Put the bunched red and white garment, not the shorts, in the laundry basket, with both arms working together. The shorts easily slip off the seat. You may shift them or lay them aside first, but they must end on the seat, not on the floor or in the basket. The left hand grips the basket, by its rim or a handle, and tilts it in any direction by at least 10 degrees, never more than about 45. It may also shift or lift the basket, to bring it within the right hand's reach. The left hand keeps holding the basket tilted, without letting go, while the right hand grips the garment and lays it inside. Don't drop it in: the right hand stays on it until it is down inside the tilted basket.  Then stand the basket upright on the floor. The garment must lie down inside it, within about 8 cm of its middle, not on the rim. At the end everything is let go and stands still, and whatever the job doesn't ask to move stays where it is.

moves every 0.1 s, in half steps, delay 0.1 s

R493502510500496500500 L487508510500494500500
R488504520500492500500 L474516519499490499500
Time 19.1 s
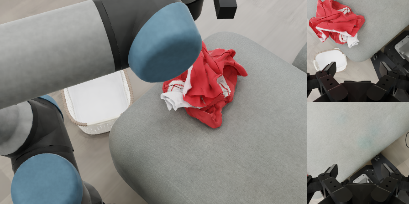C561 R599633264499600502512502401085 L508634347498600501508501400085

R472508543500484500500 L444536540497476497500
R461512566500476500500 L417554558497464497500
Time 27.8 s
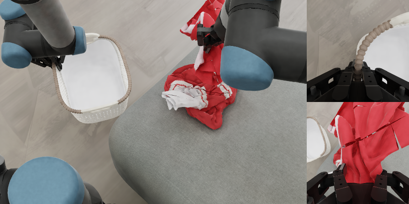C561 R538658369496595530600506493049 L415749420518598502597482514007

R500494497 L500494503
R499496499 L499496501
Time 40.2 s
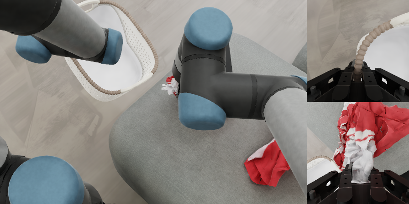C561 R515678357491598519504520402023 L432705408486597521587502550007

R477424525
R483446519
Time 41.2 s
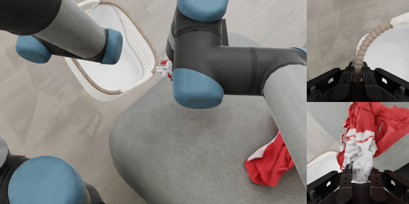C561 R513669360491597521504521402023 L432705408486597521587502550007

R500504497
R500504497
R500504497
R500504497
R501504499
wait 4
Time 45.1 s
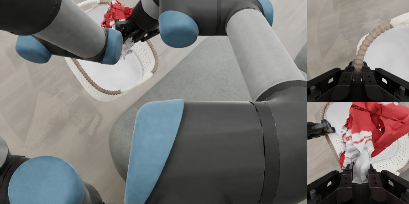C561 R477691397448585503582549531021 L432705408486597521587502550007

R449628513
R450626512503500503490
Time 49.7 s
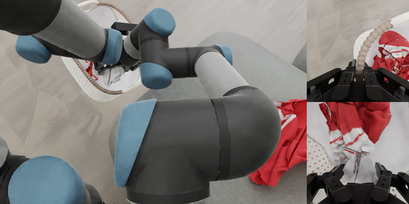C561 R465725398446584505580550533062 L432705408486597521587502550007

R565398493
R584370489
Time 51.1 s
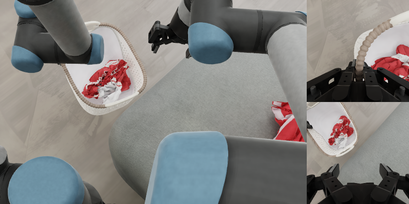C561 R514675379478597511597522497081 L422737416505599512595491529007

R567448457496524482500 L454662527485532479493
R544464471497516489500 L464640521488526481493
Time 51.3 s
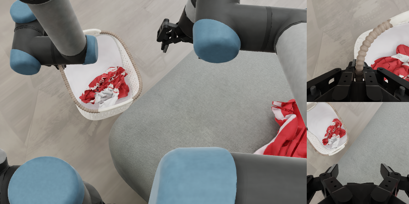C561 R520671376484598511598517491084 L419747418511599508597488522007

R527478482499510493500 L471620514490520484493
R516486488 L480602508492514489493
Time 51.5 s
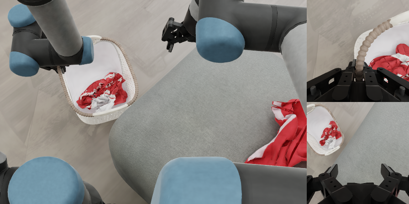C561 R522669374487599511598515487085 L417757419516599505597484516007

R509492492 L484588504494508494493
R506494494 L490580501496504496493
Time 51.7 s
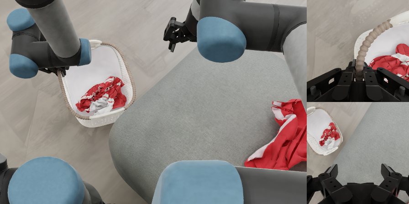C561 R522669374487599511598514487085 L416762420517598503597482514007

R504494496 L492574500
R503494497 L496566499
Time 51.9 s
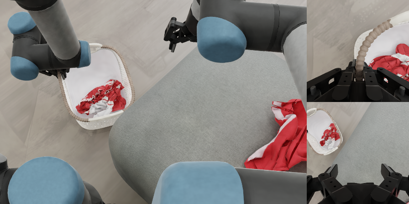C561 R523669374488599511598514486085 L416766420518598503597482514007

R503496497 L496558499
L497542497
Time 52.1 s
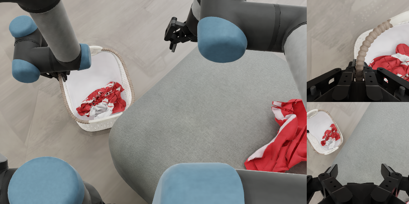C561 R523669373488599511598514486085 L415769420518598502597482514007

L497528497
L497518497
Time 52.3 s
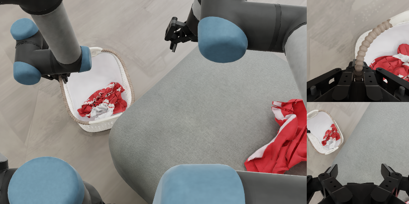C561 R523668373488599511598514486085 L415771420518598503597482514007

L497512494
L497508494
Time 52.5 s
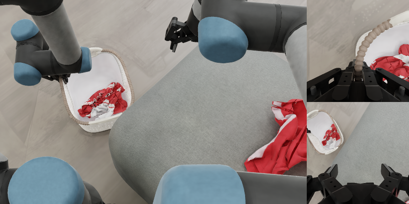C561 R523668373488599511598514486085 L415772421518598503597482514007

L497506494
L499504496
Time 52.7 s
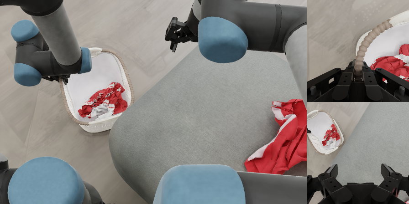C561 R523668373488599511598514486085 L415772420518598502597482514007

hold
hold
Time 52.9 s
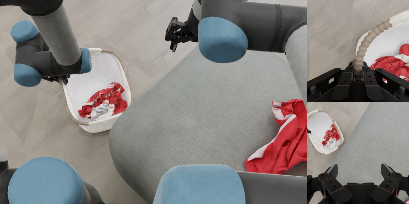C561 R523668373488599511598514486085 L415773420518598502597482514007

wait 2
L500500500500500500540
L500500500500500500540
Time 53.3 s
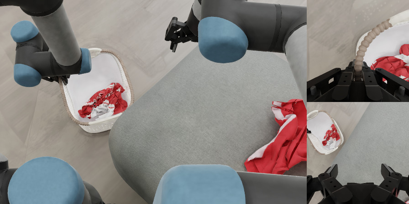C561 R523668373488599511598514486085 L415773420518598502597482514007

L500500500500500500540
L500500500500500500540
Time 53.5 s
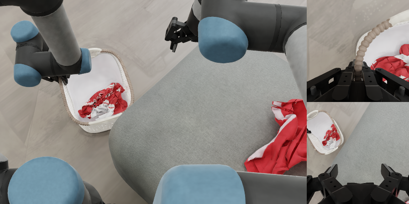C561 R523668373488599511598514486085 L415773420518598502597482514014

L500500500500500500540
L500500500500500500525
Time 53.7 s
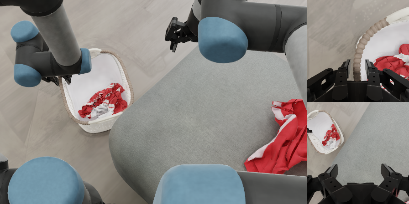C561 R523668373488599511598514486085 L415773420518598502597482514045

L500500500500500500510
L500500500500500500508
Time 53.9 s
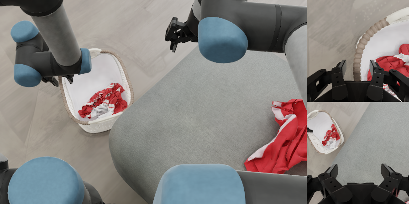C561 R523669373488599511598514486085 L415773420518598502597482514052

hold
hold
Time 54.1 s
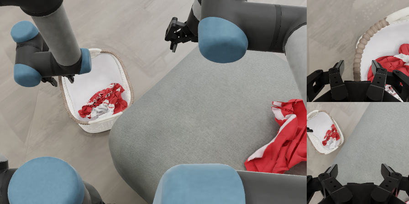C561 R523669373488599511598514486085 L415773420518598502597482514055

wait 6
L497480500
L493460498
L484418498500500500513
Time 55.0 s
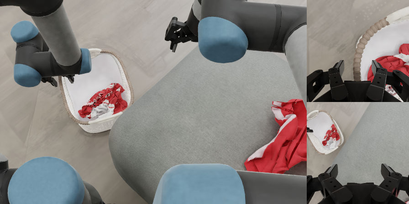C561 R523668373488599511598514486085 L415772420518598502597482514055

L477378500501500501513
L472344499501500501522
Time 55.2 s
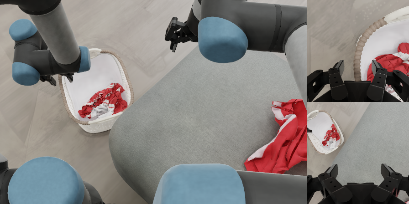C561 R523668373488599511598514486085 L414768419518598502597482514055

L469322499501500501522
L469328499501500501520
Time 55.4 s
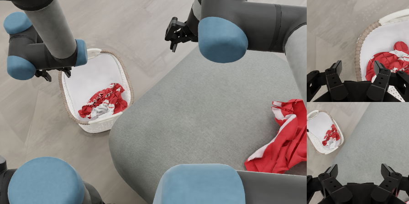C561 R523668373488599511598514486085 L412758419518598502597482514068

L470342498500500500515
L476374498501500499511
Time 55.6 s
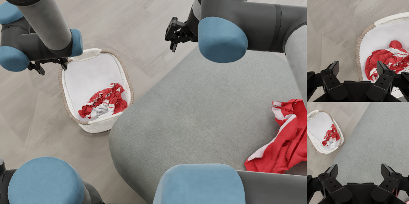C561 R523668373488599511598514486085 L411748419518598502597482514077

L482402498501500499508
L489434500
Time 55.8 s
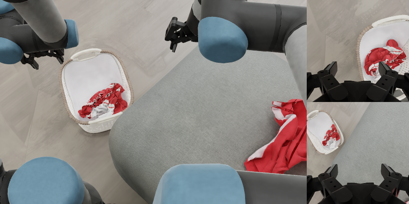C561 R523668373488599511598514486085 L409741419518598502597482514083

L493458501
L497474503
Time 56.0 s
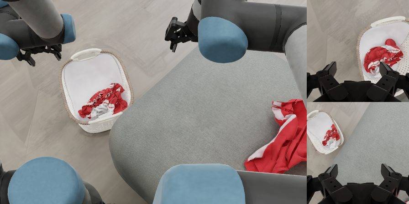C561 R523668373488599511598514486085 L409738419518598502597481514085

L497484503
L499490504
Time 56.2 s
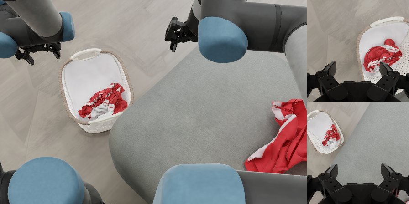C561 R523668373488599511598514486085 L408736419519598502597481514085

L500496503
hold
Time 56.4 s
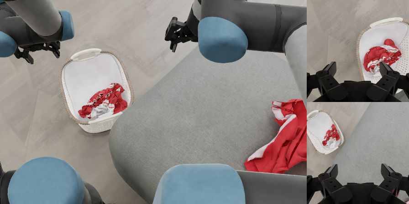C561 R523668373488599511598514486085 L408736419519598502597481514085

hold
hold
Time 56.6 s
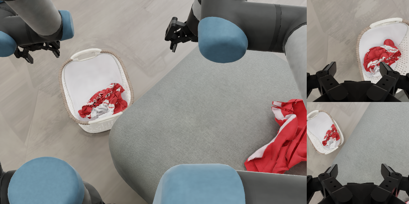C561 R523668373488599511598514486085 L408735419518598503597481514085

hold
hold
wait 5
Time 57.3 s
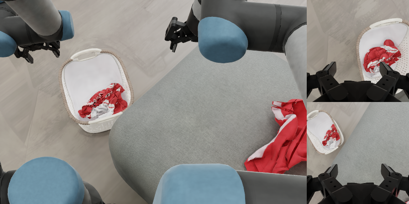C561 R523668373488599511598514486085 L408736419518598503597481514085

hold
hold
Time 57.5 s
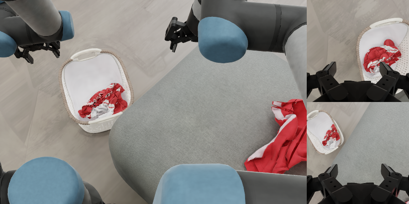C561 R523668373488599511598514486085 L408736419519598502597481514085

hold
hold
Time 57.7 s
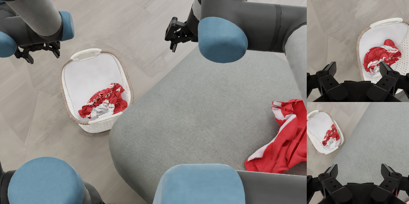C561 R523668373488599511598514486085 L408736419519598502597481514085

hold
hold
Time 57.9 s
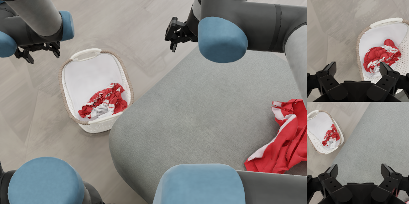C561 R523668373488599511598514486085 L408736419519598502597481514085

hold
hold
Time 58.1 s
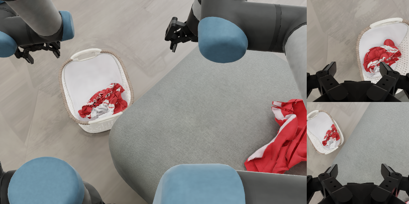C561 R523668373488599511598514486085 L408736419519598502597481514085

hold
hold
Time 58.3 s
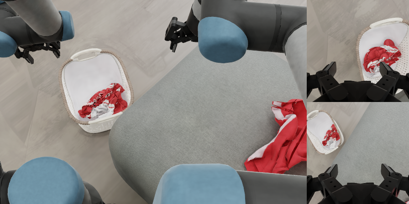C561 R523668373488599511598514486085 L408736419519598502597481514085

hold
hold
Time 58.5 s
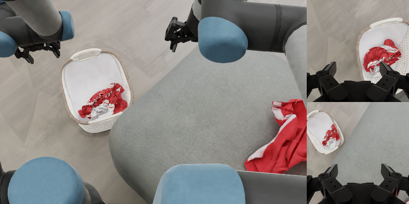C561 R523668373488599511598514486085 L408736419519598502597481514085

done
